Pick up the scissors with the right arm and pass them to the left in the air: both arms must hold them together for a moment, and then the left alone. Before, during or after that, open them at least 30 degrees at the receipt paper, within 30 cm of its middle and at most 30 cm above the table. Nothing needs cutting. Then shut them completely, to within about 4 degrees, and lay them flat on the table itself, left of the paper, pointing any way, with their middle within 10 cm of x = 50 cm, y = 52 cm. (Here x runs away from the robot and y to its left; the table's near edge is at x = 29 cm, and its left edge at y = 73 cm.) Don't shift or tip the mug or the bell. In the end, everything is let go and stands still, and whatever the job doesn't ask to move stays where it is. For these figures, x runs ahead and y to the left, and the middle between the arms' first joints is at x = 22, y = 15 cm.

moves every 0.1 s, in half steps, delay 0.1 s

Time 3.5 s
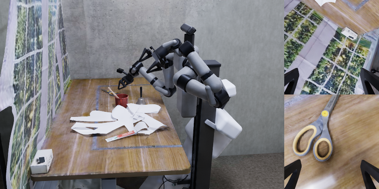C519 R461687804441577524538499593089e548672748 L502598623421561490543542420089e594630596

R497502497
R497502497
R497500497
R499502497
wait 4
R497504503500500500460
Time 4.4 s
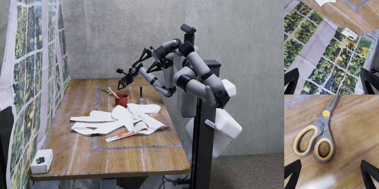C519 R461687803441577524538499593089e548672748 L502598623421561490543542420089e594630596

R492508503500500500460
R490508505500500500460
R487506506502500501471
R487504506502500501487
R488506504
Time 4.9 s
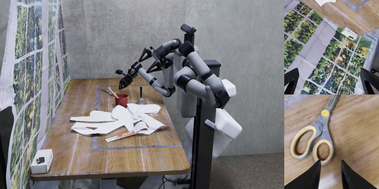C519 R459690804442578524538500593028e547672747 L502598623421561490543542420089e594630596

R489506506
R489506506
R488506508
R490504509
R491506507e485498484
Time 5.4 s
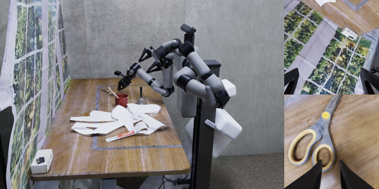C519 R456692804442578524538500593026e544671746 L502598623421561490543542420089e594630596

R493506508e486498482
R489510502
R488508504
R492506505
R493506506
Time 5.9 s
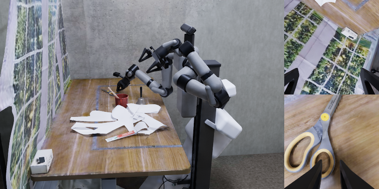C519 R454695805442578524538499593026e542671743 L502598623421561490543542420089e594630596

R495510507
R497512507
R498512510
R498508510
R499504508e490498486
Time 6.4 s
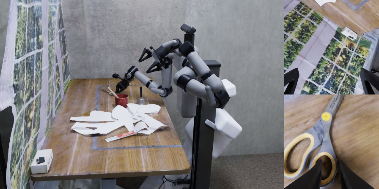C519 R452698805442578523537499593026e541671742 L502598623421561490543542420089e594630596

R502502507e491498484
R500502504
R500504504
R502504507
R500500500
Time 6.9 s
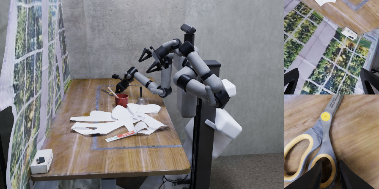C519 R452699806442578524537499593026e539671740 L502598623421561490543542420089e594630596

R500500500
hold
R503500503
R503500503
R505500508
R508500512
R509500510500500500474
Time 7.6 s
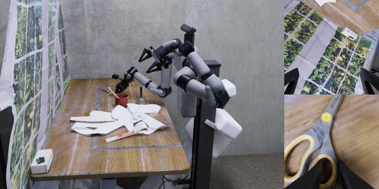C519 R452699805442578524537500593026e539670739 L502598623421561490543542420089e594630596

R508500507500500500474
R503498503500498500487
R503500503500498500490
R503500503500500500490
R503500503500500500490
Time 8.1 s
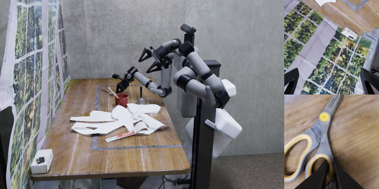C519 R452699806442578524537500593012e540671740 L502598623421561490543542420089e594630596

R502486501500496500490 L495506509504498495460
R502474501500492500490 L488512519509498488460
R501446503502484501490 L482518532513496482460
R496428500502478501490 L479524537515496478470
R495440502504484501490 L485518528508498484486
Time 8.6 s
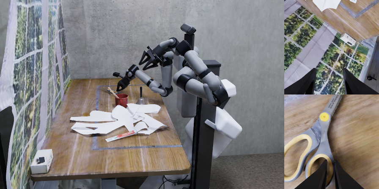C519 R453693807440578519531501595012e542670747 L499600626426567493548545425034e592626594

R496442500502484501490 L489516524508498486500
R497438492498480499490e509480561 L489516524510496485500
R496418500504476501490e509470576 L485518528511498483500
R495440502506486502490 L490512520506500489500
R497444492502482501490 L492510521506498489500
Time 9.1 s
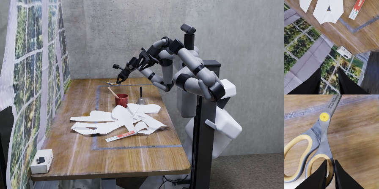C519 R453678807438578510515499599012e546666763 L496604632436577498555544429025e587620591

R501438485498478499490 L489512524509496486500
R500418489504474501490 L487518529511496483500
R499418485506474502490 L487518529513496483500
R502428471502470501490 L488518532513496482500
R504444472500476500490 L490516526510498485500
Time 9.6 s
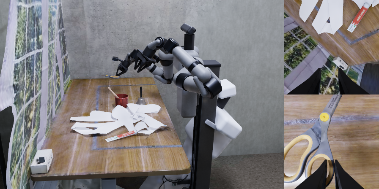C519 R453662802437577496494500600012e548657777 L493608638446584503563543436025e582614589

R505450464503476499490 L487512527512498485500
R505454446501470498490 L484514530515496482500
R506462457502474501490 L487512527512496485500
R506470455502476501490 L489514528511496487500
R508476439500472500490e512474524 L488516532515496484500
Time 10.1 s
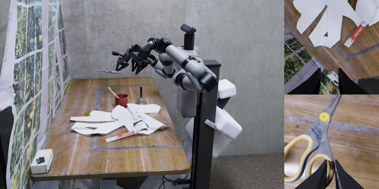C519 R454651792439578483472500596012e550649785 L490612645458590511571540442025e575608587

R505478442502474501490e510474523 L487516527512496485500
R506482451506478502490 L490514526509496486500
R506490440504476501490 L490516526513496483500
R507492432502474501490 L490518526513496483500
R507496430502474501490 L490518526512496485500
